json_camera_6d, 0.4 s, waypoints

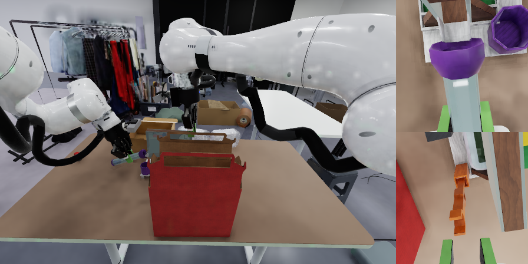R -22 -1 627, 7 90 43, 18 -43 88, 28. L -295 112 740, 32 82 47, 1 49 -87, 27. Camera 532, 6 -87 -49
{"right": {"position": [-0.022, -0.001, 0.627], "rotation": [-0.982, -0.018, 0.190, 0.179, -0.433, 0.884], "gripper": 0.028}, "left": {"position": [-0.295, 0.112, 0.740], "rotation": [0.947, -0.287, -0.148, 0.012, 0.490, -0.872], "gripper": 0.027}}

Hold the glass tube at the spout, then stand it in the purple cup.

{"right": {"position": [0.003, -0.015, 0.653], "rotation": [-0.806, -0.305, 0.507, 0.567, -0.149, 0.810], "gripper": 0.028}, "left": {"position": [-0.294, 0.112, 0.740], "rotation": [0.947, -0.287, -0.148, 0.012, 0.490, -0.872], "gripper": 0.000}}
